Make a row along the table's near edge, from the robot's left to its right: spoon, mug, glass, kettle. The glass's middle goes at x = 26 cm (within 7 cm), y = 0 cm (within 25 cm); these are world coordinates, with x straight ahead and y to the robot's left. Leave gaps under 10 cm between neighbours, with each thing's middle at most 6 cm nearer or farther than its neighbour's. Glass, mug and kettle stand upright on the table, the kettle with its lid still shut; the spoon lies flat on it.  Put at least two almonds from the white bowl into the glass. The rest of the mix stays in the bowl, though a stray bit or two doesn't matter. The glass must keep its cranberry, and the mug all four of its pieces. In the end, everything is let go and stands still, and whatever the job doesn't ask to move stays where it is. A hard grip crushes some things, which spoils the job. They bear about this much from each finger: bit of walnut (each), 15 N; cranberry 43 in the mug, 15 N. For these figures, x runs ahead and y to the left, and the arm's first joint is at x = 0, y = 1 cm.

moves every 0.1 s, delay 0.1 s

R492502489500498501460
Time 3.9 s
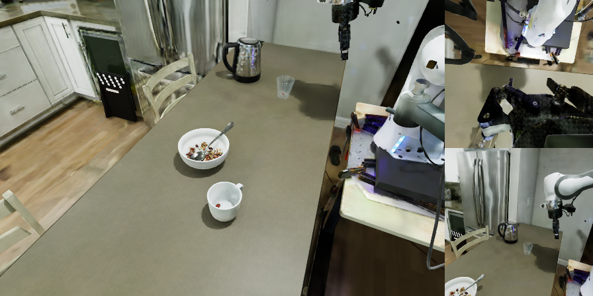C542 R609593474525596490469498405088e690498416

R484505479500496501460
R476507468501494502460
R470509462501494503466
R468510460501495503476
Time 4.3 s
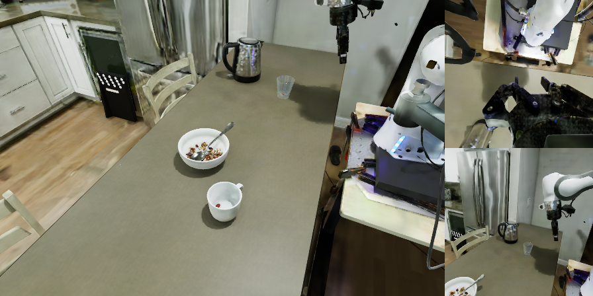C542 R605594468525596492474498403058e690498417

R468510460501495504486
R469510461501495504500
R469509461501495503500
R469509461500496503500
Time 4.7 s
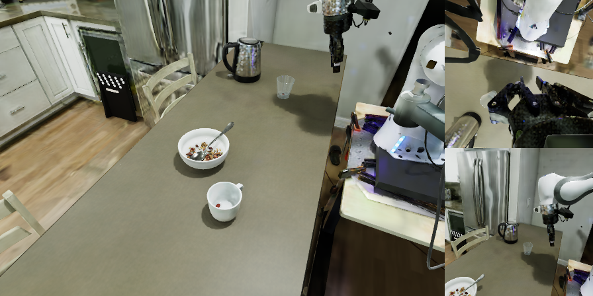C542 R596596457523597495482499402039e689497419

R468510461500496503500
R468509461500496503500
R467509461500495503500
R466507461500495503500
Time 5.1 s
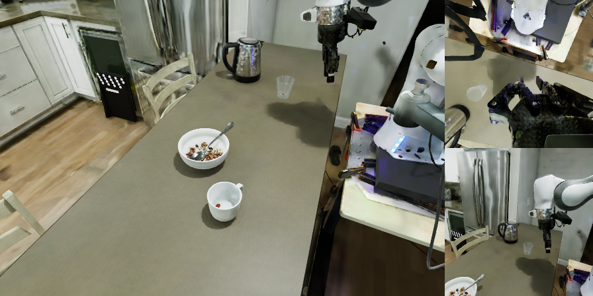C542 R589599447521598497488499401039e687496421

R465506460500495503500
R465506460500496503500
R465506459500496502500
R465507459500496502500
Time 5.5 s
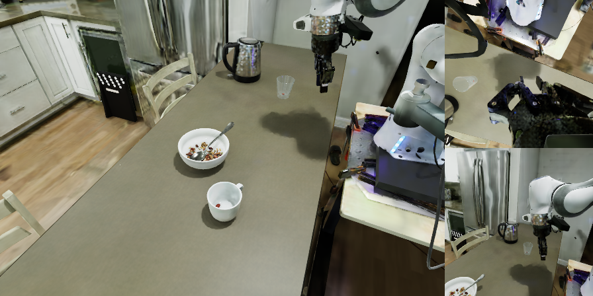C542 R580602435518598500496500400039e681494423

R464507459499495502500
R464507458499495502500
R464507458499495502500
R464508458499496502500
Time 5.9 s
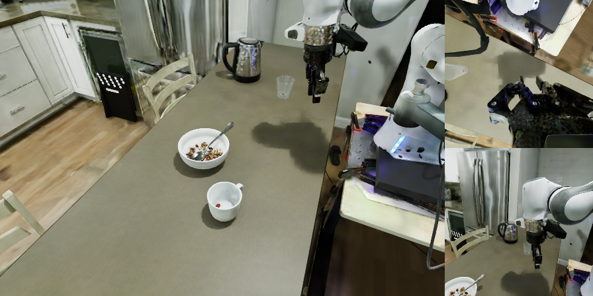C542 R571604424515599502503501400039e673492424

R464508457499496502500
R464508457499496502500
R465508457499495502500
R465508458500495502500
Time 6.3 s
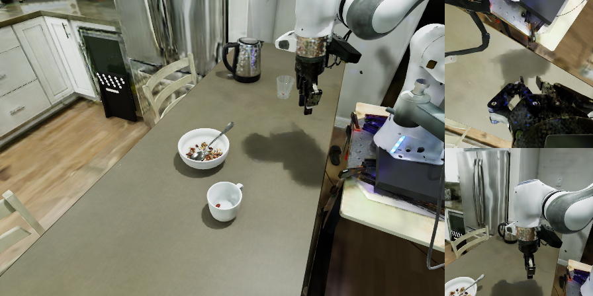C542 R563607413513599503510502400039e663491424

R464508459500495502500
R464508460501495502500
R463508461501495503500
R463508461501494503500
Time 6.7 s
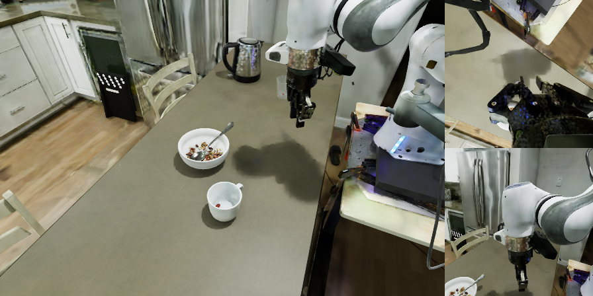C542 R554609401510599503516501401039e653491424

R463508461501494503500
R463508461502494502500
R463508460502495502500
R462509460501495503500
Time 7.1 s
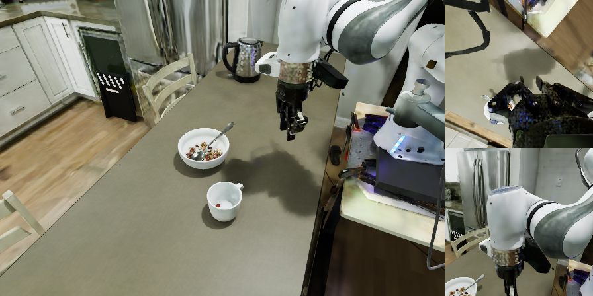C542 R546611390508600505523503403039e642492424

R462509459501495503500
R462509460501494503500
R462509459501494503500
R462509459501495503500
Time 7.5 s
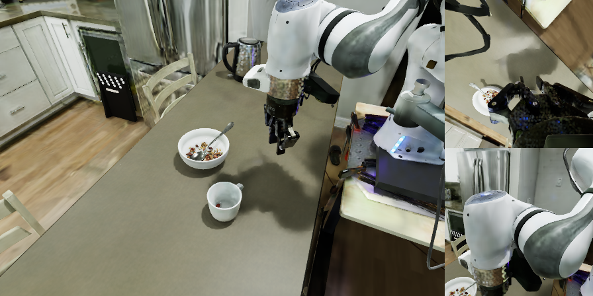C542 R537614379505600506530505405039e631495423

R462509459501495503500
R462509459501495503500
R462509459501495502500
R463509459501495502500
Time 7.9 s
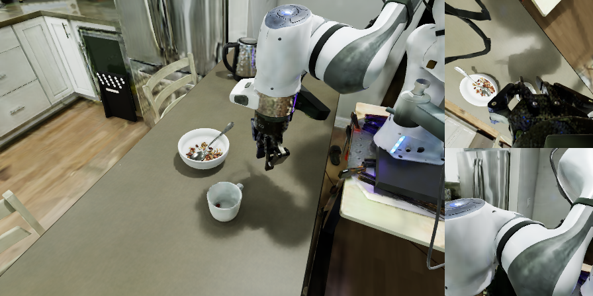C542 R528616368501600507536506407039e620500421

R464509460502495502500
R473506473502497501500
R475505476503497501500
R477503480503498501500
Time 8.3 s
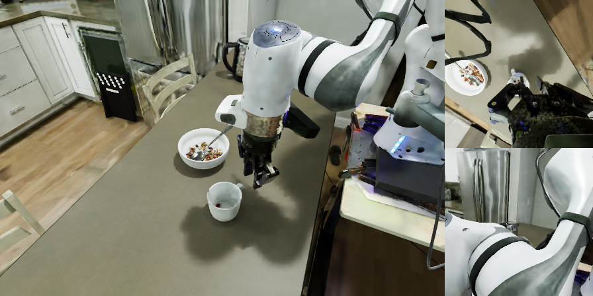C542 R521619357498600506542506409039e612506418

R477502481503498501500
R482501486503499500500
R484502489503499500500
R485501491503499501500
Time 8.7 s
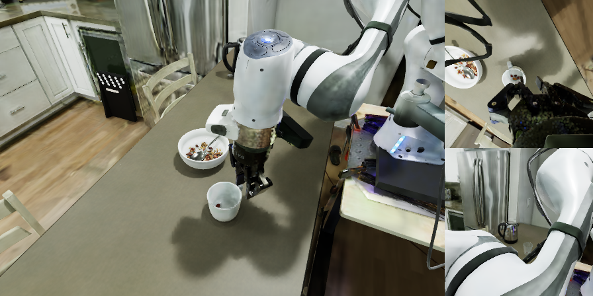C542 R515621350497600506545506411039e606511415

R486501492503499501500
R488500493503499501500
R489500494503500500500
R489499495504500500500
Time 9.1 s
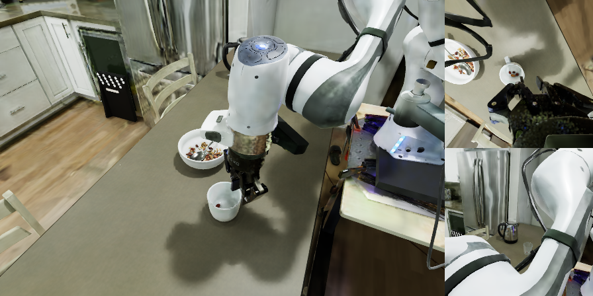C542 R513621348496600506546507412039e604513414

R489499495504499501500
R489499495503499501500
R492499498503500501500
R494499501503500500500
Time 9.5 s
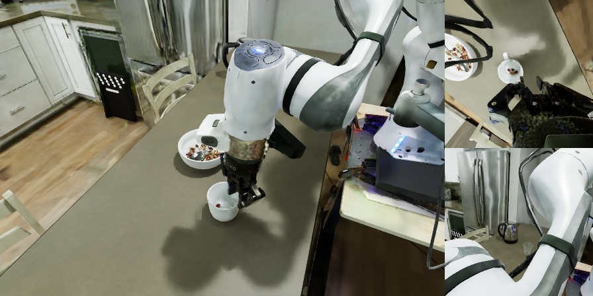C542 R511622345496600506548507412039e602515413

R495498503503501500500
R496498503503501500500
R496497503503501500500
R497498503503500500500
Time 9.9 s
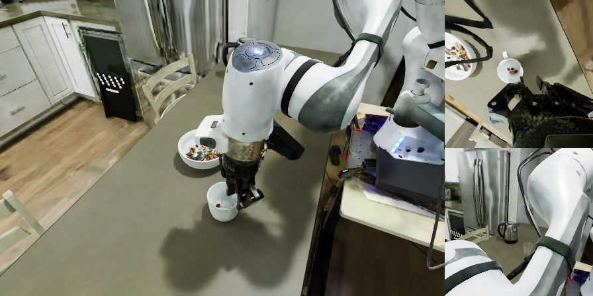C542 R510622345496600506548507412039e602516412

R497498502
R498499501
hold
hold
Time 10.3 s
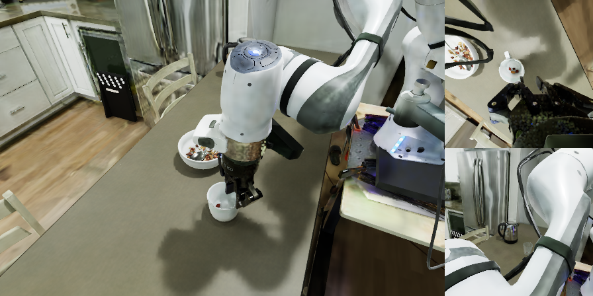C542 R510621345496600508548509413039e601516412

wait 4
R500509503
R500519505
R499530508
R499536507
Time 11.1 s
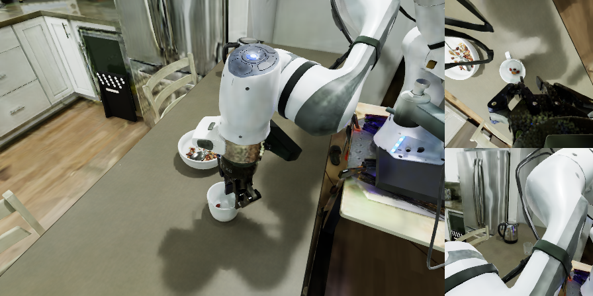C542 R509624346496599509547510413039e600517411

R499530504
R500527502
R500522501
R500520500
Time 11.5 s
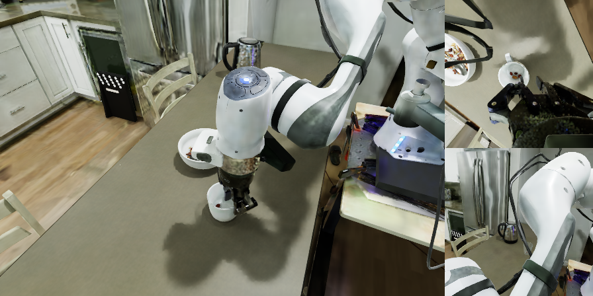C542 R509633349498599510547510413039e598521411

R500515500
R500513499
R500512499
R500511499
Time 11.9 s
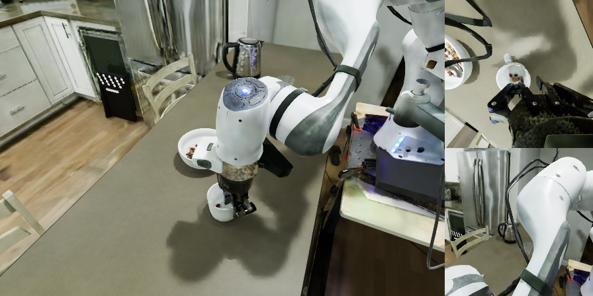C542 R509637349498599510547510413039e596522411

R500512499
R500512499
R500512499
R500508499498500502460
